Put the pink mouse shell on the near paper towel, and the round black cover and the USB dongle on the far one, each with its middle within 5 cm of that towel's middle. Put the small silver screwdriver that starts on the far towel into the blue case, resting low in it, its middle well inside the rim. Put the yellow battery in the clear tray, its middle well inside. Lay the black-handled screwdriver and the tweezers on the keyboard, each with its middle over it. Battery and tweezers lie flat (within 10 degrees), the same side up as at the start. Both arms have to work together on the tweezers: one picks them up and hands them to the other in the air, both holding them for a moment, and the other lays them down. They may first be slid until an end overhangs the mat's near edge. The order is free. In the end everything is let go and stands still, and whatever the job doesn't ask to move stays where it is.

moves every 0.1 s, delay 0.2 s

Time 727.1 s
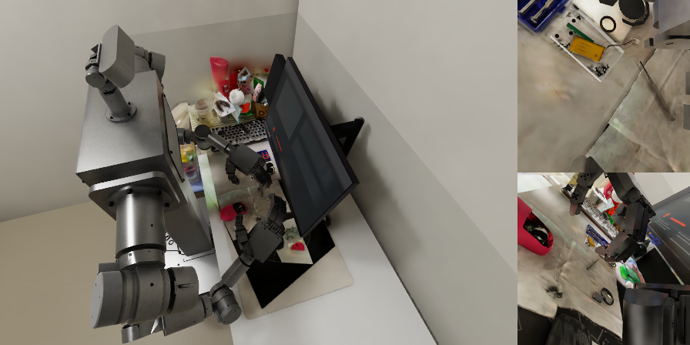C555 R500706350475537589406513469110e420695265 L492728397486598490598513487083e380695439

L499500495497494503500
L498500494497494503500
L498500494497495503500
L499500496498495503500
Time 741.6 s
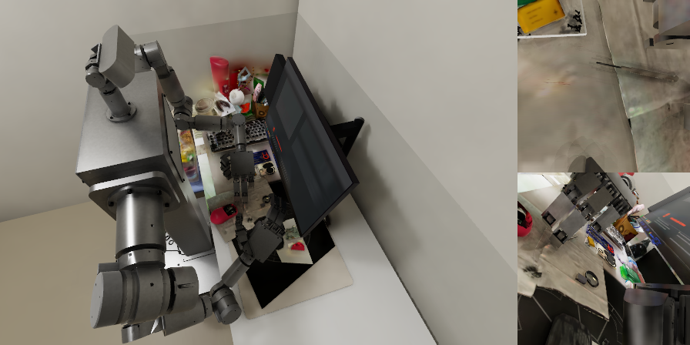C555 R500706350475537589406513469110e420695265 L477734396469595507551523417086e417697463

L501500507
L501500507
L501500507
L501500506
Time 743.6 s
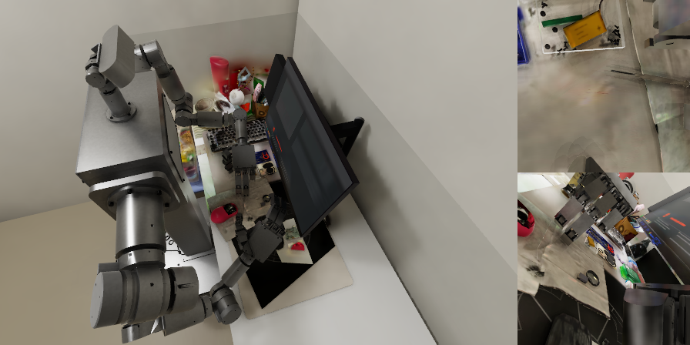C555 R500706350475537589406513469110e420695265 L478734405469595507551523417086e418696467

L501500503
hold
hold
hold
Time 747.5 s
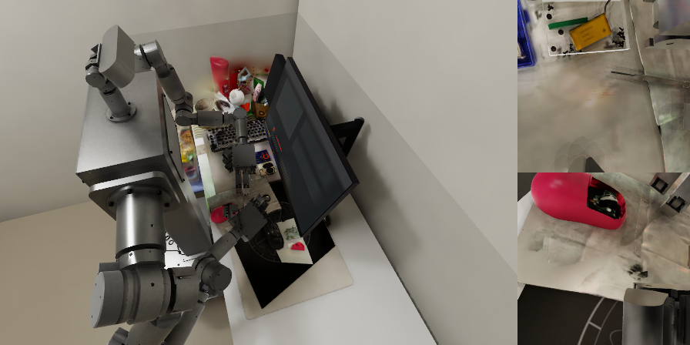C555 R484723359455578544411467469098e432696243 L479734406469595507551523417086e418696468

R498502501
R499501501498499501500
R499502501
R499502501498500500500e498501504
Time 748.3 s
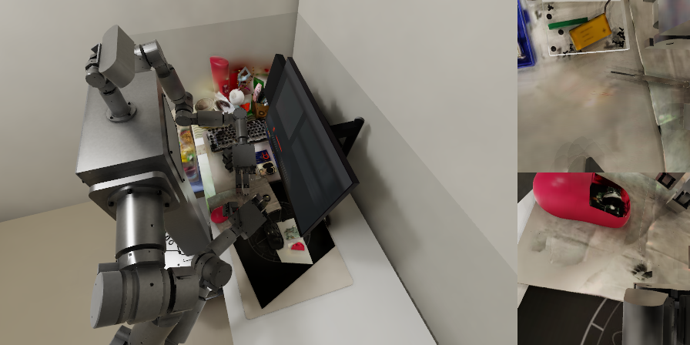C555 R483725360454580539412464470098e433697245 L479734406469595507551523417086e418696468

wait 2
R500501500
R499502501
R499502501
R499502500
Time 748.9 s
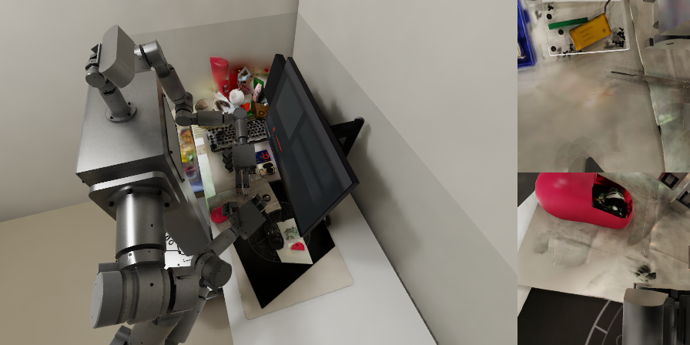C555 R483725360454580539412463470098e434697245 L479734406469595507551523417086e418696468

R499502500
R499502501
R499502501
R499502500
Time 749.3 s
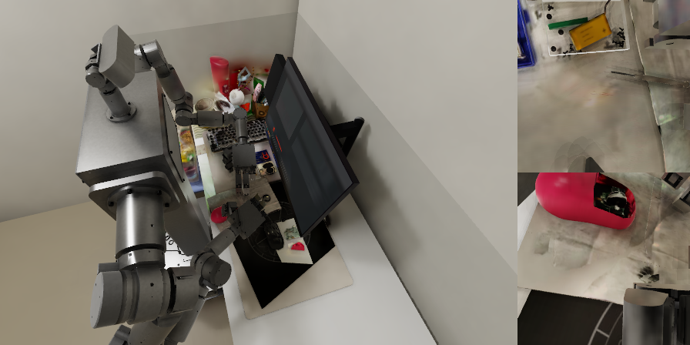C555 R482726360454580538412463470098e433697246 L479734406469595507551523417086e418696468

R499502500
R499502500
hold
hold
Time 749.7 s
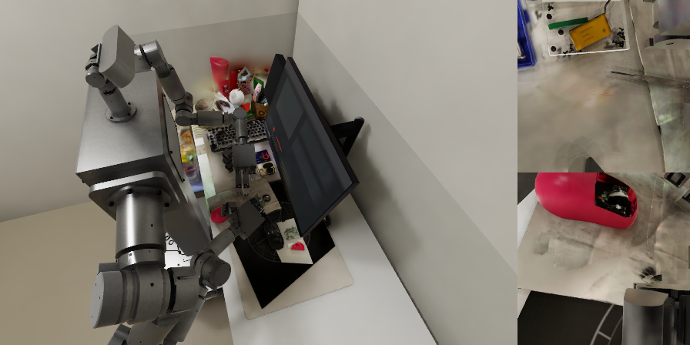C555 R482727360454580538412463470098e432697246 L479734406469595507551523417086e418696468

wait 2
R500501500
R500502500
R500503501
R500503500
hold
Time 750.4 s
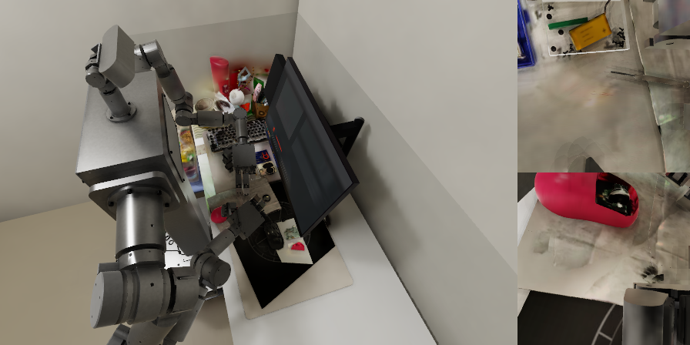C555 R482728360454580538412463470098e432697246 L479734406469595507551523417086e418696468

R500501500
R500502500
R500502500
R500502500
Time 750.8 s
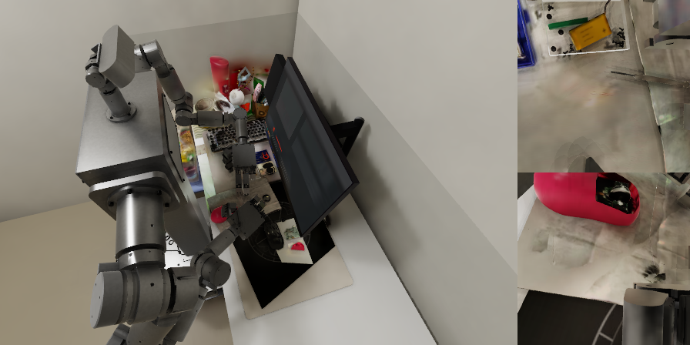C555 R482728360454580538412463470098e432697246 L479734406469595507551523417086e418696468

hold
hold
hold
hold
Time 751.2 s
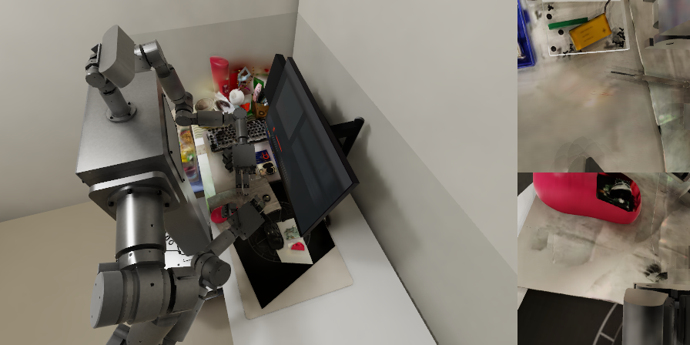C555 R482729360454580538412463470098e432697246 L479734406469595507551523417086e418696468

hold
R500501500
R500502500
R501503500
R500503500
R500502500
R500502500
hold
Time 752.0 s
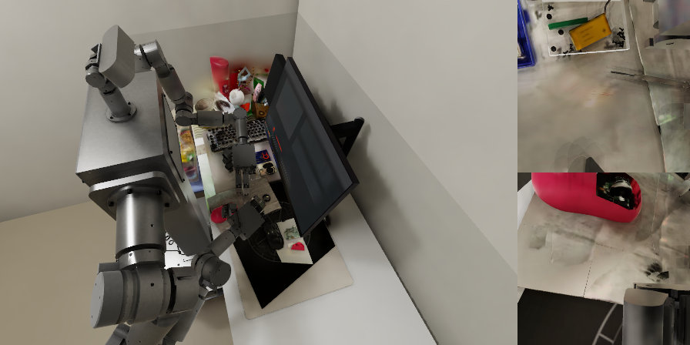C555 R482730361454580539412464470098e432697246 L479734406469595507551523417086e418696468

hold
hold
hold
R501500498 L500500505
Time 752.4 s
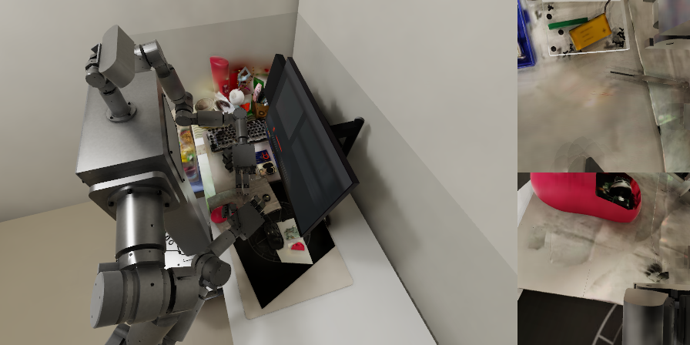C555 R482730361454579539412464470098e431697246 L479734406469595507551523417086e418696468

R502500497 L501500508
R502500498 L501500506
R502500498 L501500505
R502500497 L501500506
R502500497 L501500506
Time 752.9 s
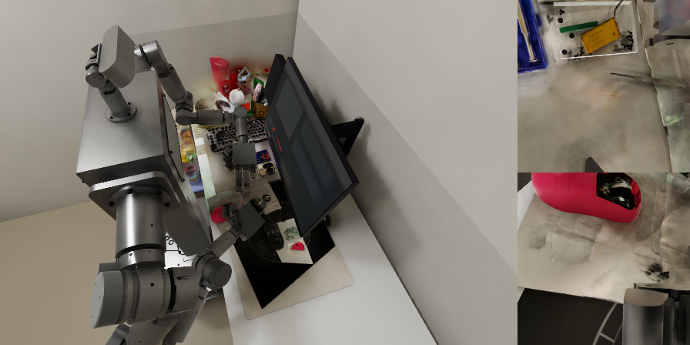C555 R482730360453579540412463470098e432697246 L479734408469595507551523417086e419696469

R502500497 L500500506
R502500498 L500500506
R502500498 L501500505
R502500498 L501500504
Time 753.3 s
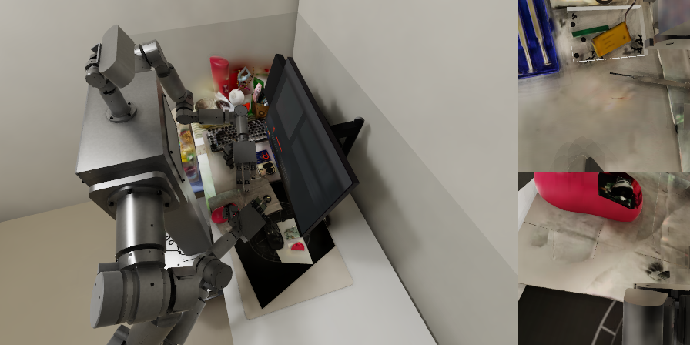C555 R483730359453579540412463470098e432696244 L479734411469595507551523417086e419696470

R501500498 L500500504
R501500498 L500501504
R501500498 L501500504
R501500498 L500500503
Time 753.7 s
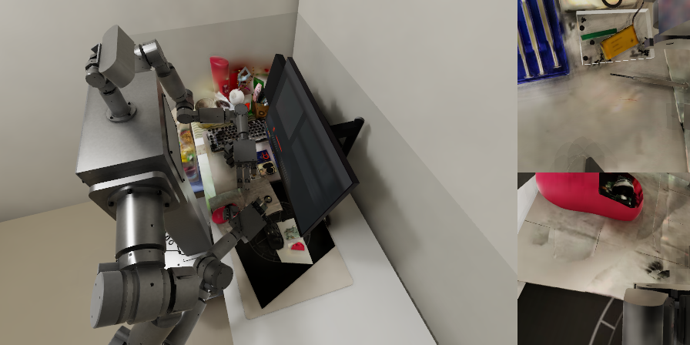C555 R483730358453579540412463470098e433696244 L480734413469595507551523417086e419695471

R502500499 L500500503
R501500499 L500500503
hold
R501500499 L500500502
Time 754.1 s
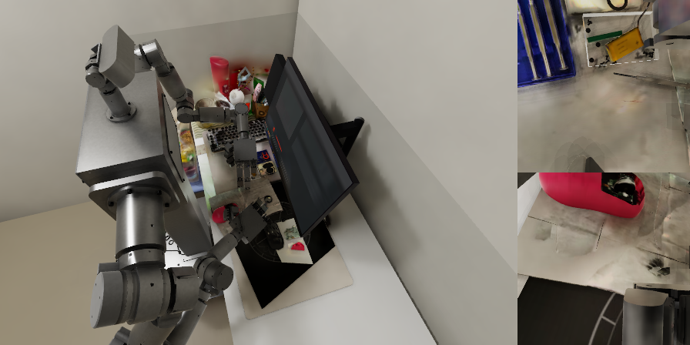C555 R484730358453579540412463470098e433696243 L480734414469595507551523417087e419695472

L500500502
R501500499 L500501502
L501500502
R501500499 L501500503
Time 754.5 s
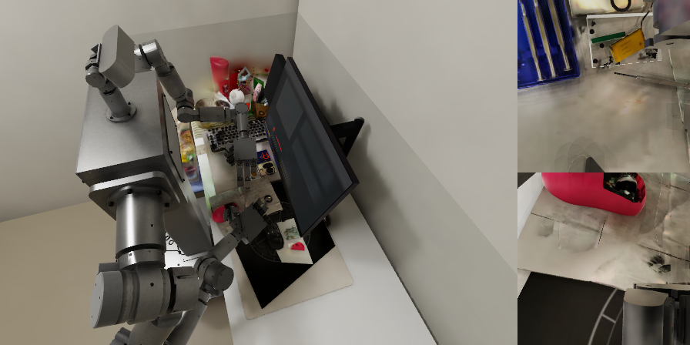C555 R484730358453579540412463470099e434696243 L480734415469595507551523417087e420695472

R501500498 L500500503
R501500498 L500500503
L500500502
L500500502
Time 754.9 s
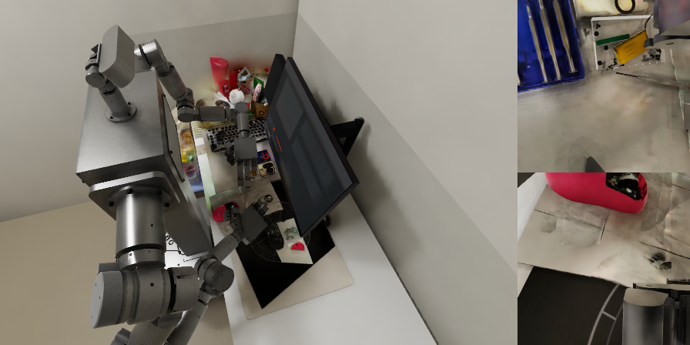C555 R484730357453579540412463470099e434696242 L480734416469595507551523417087e420695473

hold
hold
hold
hold
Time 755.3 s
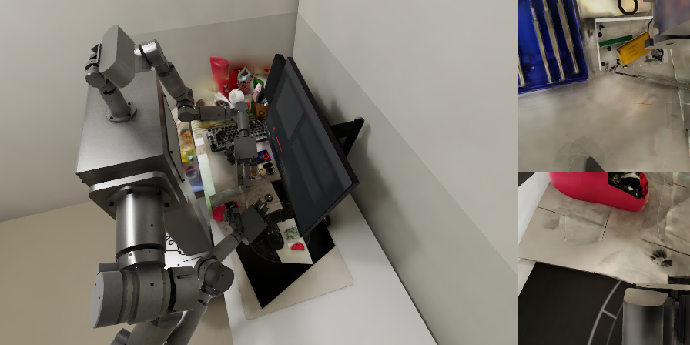C555 R484730357453579540412463470099e434696242 L480734417469595507551523417087e420695473

L500500499
L500500498
L500500497
L499500498
L499499499
L500499498
L500499497
hold
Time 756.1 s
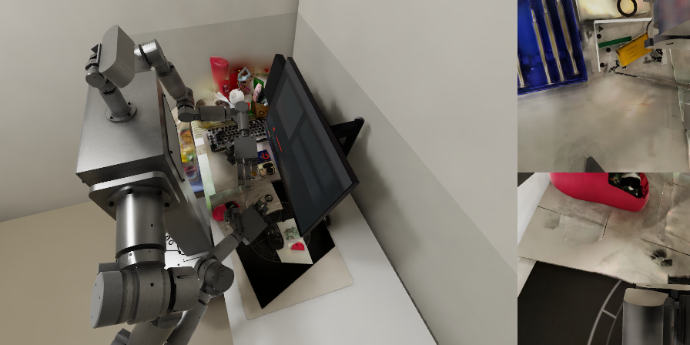C555 R484730357453579540412463470099e434696242 L480733416470595507551523417087e420695473

hold
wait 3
L500500503
L501500505
L501500504
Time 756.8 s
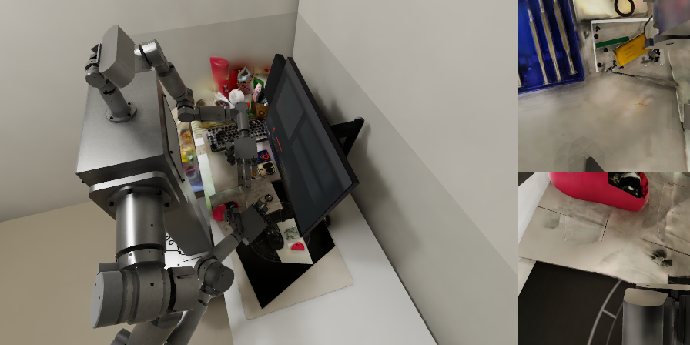C555 R484730357453579540412463470099e434696242 L480733416470595507551523417086e420695473

L501500505
L501500505
L501501504
L501501504
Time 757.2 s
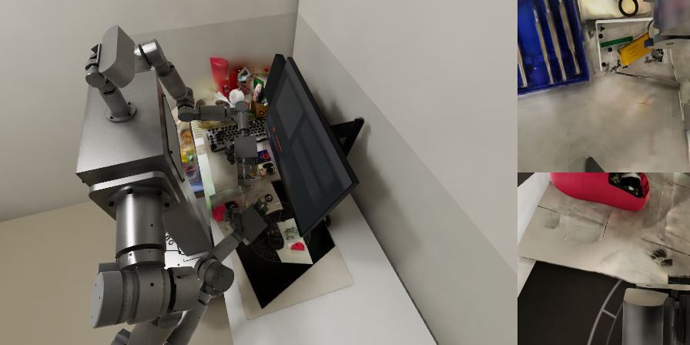C555 R484730357453579540412463470099e434696242 L480733417469595507551523417087e420695473

L501500504
L501500503
L501500503
L501500503
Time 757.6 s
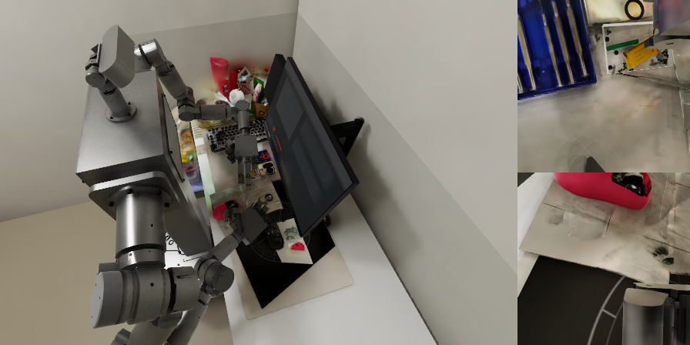C555 R484730357453579540412463470100e434696242 L481733419469595507551523417087e421695474

L501501503
L500501503
hold
L500500502
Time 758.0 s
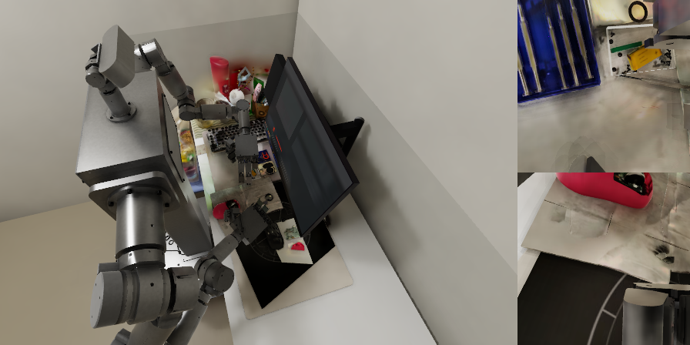C555 R484730357453579540412463470100e434696242 L481733420469595507551522417087e421694475

L501500502
L501501502
L501501503
L500500503
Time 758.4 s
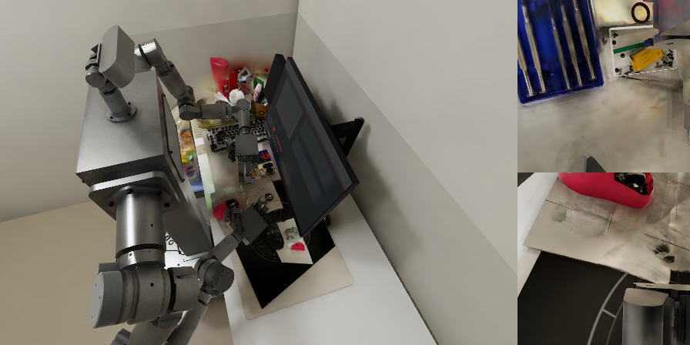C555 R484730357453579540412463470100e434696242 L481733420469595507551522417087e421694475

L500500503
L501501503
hold
hold
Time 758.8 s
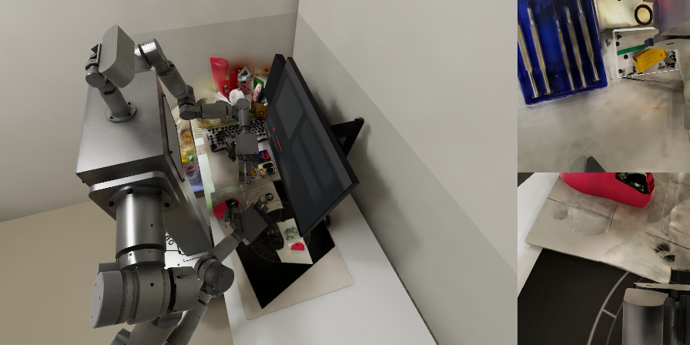C555 R484730357453579540412463470100e434696242 L481733421469595507551522417087e421694476

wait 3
R500494500 L500496500
R500488501 L500493500
R500490501 L500494500
R498495506 L500497498
